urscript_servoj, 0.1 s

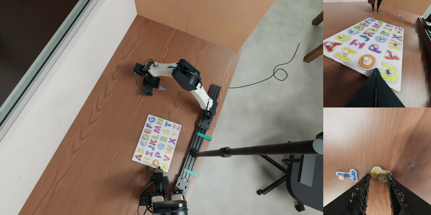R joints -5 128 90 -52 2 -107, 407 -304 16, -1 -2 -100, 98 19 -1, 37. L joints 26 94 8 -12 62 89, 155 165 19, 34 -81 -47, -88 -45 14, 0. Camera 166 119 1115, 11 -27 -96, -92 -39 0
servoj([-0.0951, 2.2262, 1.5668, -0.9101, 0.0338, -1.8595]) # right
rq_move(154) # right
servoj([0.4509, 1.6398, 0.1479, -0.2023, 1.0815, 1.5454]) # left
rq_move(255) # left

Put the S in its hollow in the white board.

servoj([-0.1032, 2.2219, 1.5807, -0.9118, 0.0253, -1.8741]) # right
rq_move(153) # right
servoj([0.4403, 1.6367, 0.1523, -0.2058, 0.9521, 1.5310]) # left
